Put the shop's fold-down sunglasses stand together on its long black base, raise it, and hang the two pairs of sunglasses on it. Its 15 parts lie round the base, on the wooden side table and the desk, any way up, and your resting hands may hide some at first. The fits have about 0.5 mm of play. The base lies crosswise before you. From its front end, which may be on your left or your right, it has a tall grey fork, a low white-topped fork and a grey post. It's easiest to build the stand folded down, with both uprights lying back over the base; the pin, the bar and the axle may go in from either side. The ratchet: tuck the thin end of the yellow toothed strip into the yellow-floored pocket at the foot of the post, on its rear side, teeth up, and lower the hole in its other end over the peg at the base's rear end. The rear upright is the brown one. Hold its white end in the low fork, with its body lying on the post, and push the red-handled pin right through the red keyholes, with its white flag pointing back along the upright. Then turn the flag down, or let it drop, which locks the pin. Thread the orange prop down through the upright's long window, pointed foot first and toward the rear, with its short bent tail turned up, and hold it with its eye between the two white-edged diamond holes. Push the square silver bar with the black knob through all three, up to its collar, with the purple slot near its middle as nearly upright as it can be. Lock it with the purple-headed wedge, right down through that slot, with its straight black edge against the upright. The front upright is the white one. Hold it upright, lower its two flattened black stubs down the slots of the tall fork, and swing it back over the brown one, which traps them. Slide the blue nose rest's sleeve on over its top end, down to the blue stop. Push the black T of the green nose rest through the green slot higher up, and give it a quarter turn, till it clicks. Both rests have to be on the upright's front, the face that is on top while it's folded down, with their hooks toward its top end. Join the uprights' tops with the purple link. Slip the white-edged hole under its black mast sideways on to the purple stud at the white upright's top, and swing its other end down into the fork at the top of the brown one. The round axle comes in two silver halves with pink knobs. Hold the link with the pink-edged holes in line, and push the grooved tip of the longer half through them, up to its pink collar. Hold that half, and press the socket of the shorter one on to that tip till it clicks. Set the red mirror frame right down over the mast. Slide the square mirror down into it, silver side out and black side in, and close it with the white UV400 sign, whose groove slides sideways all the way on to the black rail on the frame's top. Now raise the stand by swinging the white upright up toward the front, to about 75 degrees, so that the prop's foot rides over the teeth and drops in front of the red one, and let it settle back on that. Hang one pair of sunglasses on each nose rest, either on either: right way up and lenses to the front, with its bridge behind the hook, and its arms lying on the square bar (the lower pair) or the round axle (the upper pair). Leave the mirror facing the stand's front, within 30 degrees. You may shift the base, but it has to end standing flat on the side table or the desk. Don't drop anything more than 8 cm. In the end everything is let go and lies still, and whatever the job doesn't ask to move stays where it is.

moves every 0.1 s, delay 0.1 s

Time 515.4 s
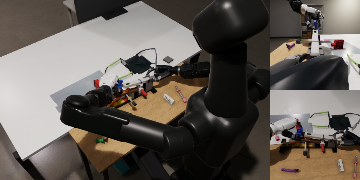C548 R519747493420499440440497580036e626717486 L483733468534585539483464592031e453669380

L516505506
L516505505499502498490
R499500498 L515505503499503498490
R499500497 L515504502499503499490e504499510
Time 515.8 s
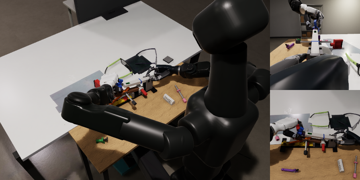C548 R519747494420499440440497580036e626717486 L483733469534585540482464592031e453668382

R499501497 L515504502499503499490e504499510
R499500497 L515504502499504499490
R499500497 L515505501499504498490
R499500497 L515504501499503498490
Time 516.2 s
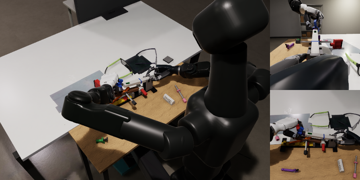C548 R519747494420499440440497580036e626717486 L483733469533585540483464592031e454668382

R499500497 L515505501498503498490
R499500498 L515505501498503498490
R499500497 L515504501499504498490
R499500497 L515504501499504499490
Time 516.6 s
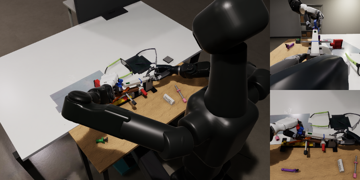C548 R519747494420499440440497580036e626717486 L483733469534585540482464592031e454667382

R499501497 L515504501499504499490
R499500498 L515504501499503498490
R499500498 L510504498498503499490
R499500498 L505503494498504499490
R499501497 L502502492498504499490
R499501497 L498500491
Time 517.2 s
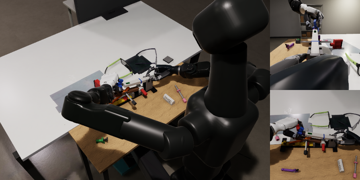C548 R519747494420499440440497580036e626717486 L483732469535585539484464592031e453667382

R499500498 L495500490
L492500490e499491495
L492501492e500491497
R502500503 L491501493
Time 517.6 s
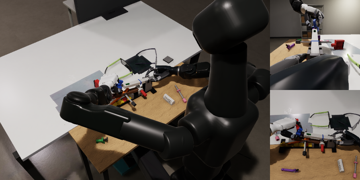C548 R518747493421499439439497579036e625717486 L482732466536585538486465593030e453666380

R502500504 L493499494
R502500503 L493500494
R501500502 L495501495
R501500502 L500501499
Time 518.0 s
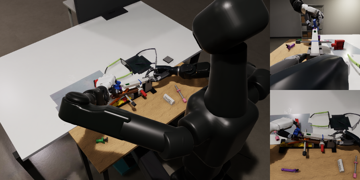C548 R518747493421499439439497579036e625717486 L480731464537585538485465593030e453664378

R501500502 L504500503500500499490
R501500502 L505501503
L504502501
L504502501
L503501501
L503501501
L503501501
L503501501
L502501501
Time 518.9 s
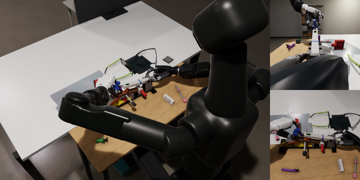C548 R518747493421499439439497579036e625717486 L480731464537585538485465593030e453664378

hold
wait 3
L497500498498498502490
L495500497497497503490
L494498497496498504490
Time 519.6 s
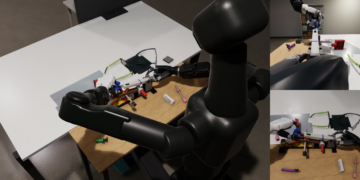C548 R518747493421499439439497579036e625717486 L479732464534586537484467593030e453663379

L493498497496497504490
L494497498497498503490
L498498500498499503490e505487507
L500499501498498503490e507486511
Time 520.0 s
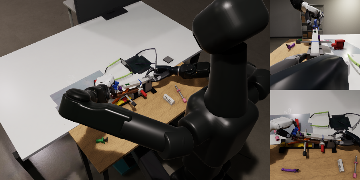C548 R518747493421499439439497579036e625717486 L477732463529590533481471594030e454660380

L502499502499499503490
L502497502
hold
hold
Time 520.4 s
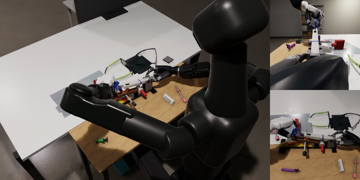C548 R518747493421499439439497579036e625717486 L478731464528590533482471594030e455658382

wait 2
L504499503503498499490
L508498507507497499490
L510501505505499499490
L510504503501500499479e506497513
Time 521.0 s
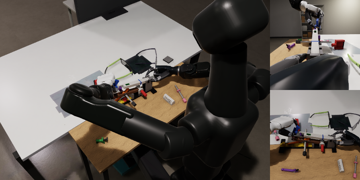C548 R518747493421499439439497579036e625717486 L479731466526588539479466592020e456659383

L507504503500500499485e508492515
L508502504500501500485
L505499502500501501485
L503500499
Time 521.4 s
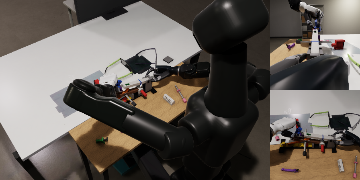C548 R518747493421499439439497579036e625717486 L482732467527588540478466591020e457657387

L502501497e505492506
L503501497e506491507
L506501500500498501490
L509501502501495500490
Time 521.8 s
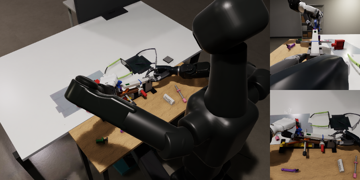C548 R518747493421499439439497579036e625717486 L482732466525588541475465590020e459656389

L509503502501493501490
L510504502501493501490e512497521
L511504502501496500490e514494522
L514503505
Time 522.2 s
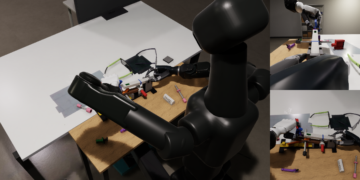C548 R518747493421499439439497579036e625717486 L482732467518587546466462586020e461655393

L514505504499501500490
L514506504499500499490
L515506505e511499516
R499501498 L517506505e512499517
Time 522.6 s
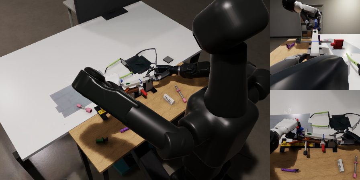C548 R519747494420500440440497580036e626717486 L482732469515587547464460584020e464654398

R499501498 L519506505499503499490
R499501497 L520507505499503498490
R498501496 L519507503498504497490
R498501496 L519507502498504497490
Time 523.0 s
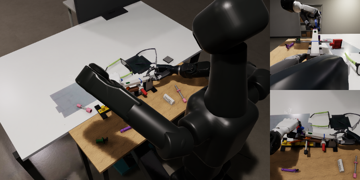C548 R519747495419500441441497581036e626717486 L482732470513587548463459584020e466653400

R498500495 L519507501498504496490
R498500495 L519507501498504496490
R498500495 L519507500498504496490
R498500495 L519507501498505496490
R498500495 L519507501498505496490
R498500495 L519507500498504496490
R498500495 L519507500498504496490
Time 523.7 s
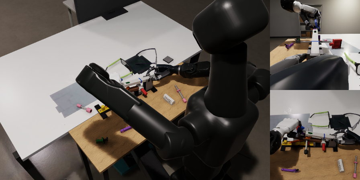C548 R519747495419500441441497581036e626717486 L482732470513587548463459584020e466653400

R498500495 L519507500498504496490
R498500495 L519507500498504496490
R498500495 L519507500498504496490
R498500495 L519507500498504496490
R498500495 L500500500500500500490
R498500495
R498500495 L502501500
R498500495 L503501500
R498500495 L499500497
R498500495 L496499495
R498500495 L495499494
R498500495 L493498494
R499500495 L491497495
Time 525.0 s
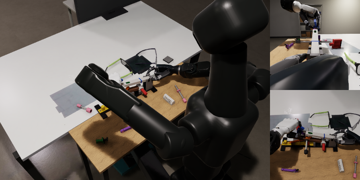C548 R519747495419500441441497581036e626717486 L482732469514587547464460584020e465653399

R499500496 L489497494
R499500496 L491497495
R500500496 L495497499
R500500497 L499497503
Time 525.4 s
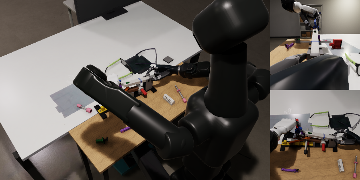C548 R518747494420499440441497580036e626717486 L480731468514587547464460584020e464653397

R500500498 L499498502
R500500498
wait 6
L495499497
L491498493
L492498494
L491498494
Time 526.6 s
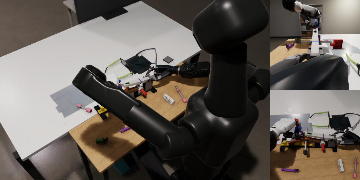C548 R518747494420499440440497580036e626717486 L478731467514587547464460584020e464652396

L492497495
L491497495
L492497495
L492497495
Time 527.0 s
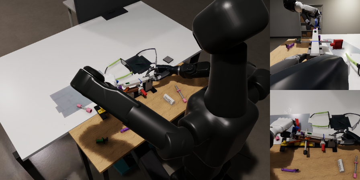C548 R518747494420499440440497580036e626717486 L476730465514587547464460584020e462651393

L491497495
L492497496e493501488
L495498497e494502491
L496498499
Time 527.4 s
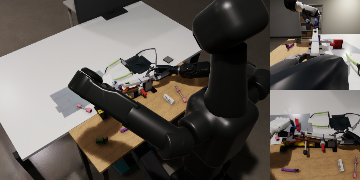C548 R518747494420499440440497580036e626717486 L475729464514587547464460584020e462651391

L498500498
L499500499
L498500499
hold
hold
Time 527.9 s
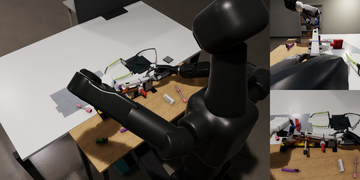C548 R518747494420499440440497580036e626717486 L474729464514587547464460584020e461651390

hold
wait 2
L500500501500501499490e499501499
L502501503500502497490e498503497
L503501506499503494490e495505495
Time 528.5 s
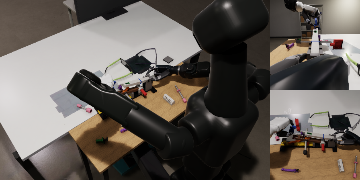C548 R518747494420499440440497580036e626717486 L475730464517587546465462585020e460652389

L504501507498504491490e493508492
L503500508499506490490e491510489
L502499507498507490490e490512487
L499499503497508491490e490513485
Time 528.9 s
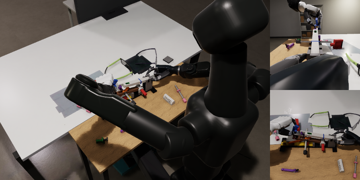C548 R518747494420499440440497580036e626717486 L477730467531586541468468589020e458655386

L496497500497509492490e490514483
L492498496496509493490e490514483
L489499492496509495490e491514483
L486500489496509498490e492512484
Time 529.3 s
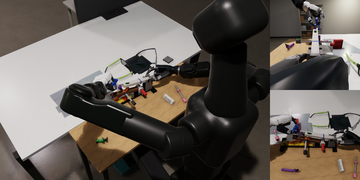C548 R518747494420499440440497580036e626717486 L477729465545584531480476595020e454659380

L484501487495508499490e493511485
L484501487495506500490e495509487
L487501489497504500490e496507490
L492501492498502500490e498504493
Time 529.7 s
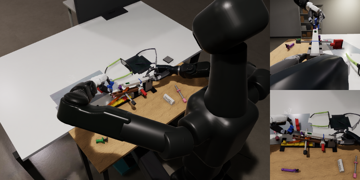C548 R518747494420499440440497580036e626717486 L472729460547586521489482598020e452663375

L496501496e499502497
hold
hold
hold
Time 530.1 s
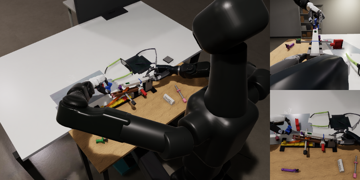C548 R518747494420499440440497580036e626717486 L471729459548586520490483598020e452663374

hold
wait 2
R502500498500502500490
R504499497500504500490
R506499497500505501490
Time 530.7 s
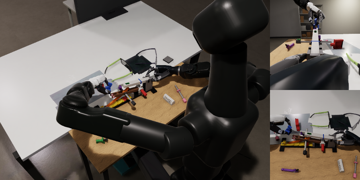C548 R519747492419499441441498581036e627718486 L471729459548586519490483598020e452664374

R506499499500506501490
R506500500500506500490
R506499501501506500490
R506499502501507500490
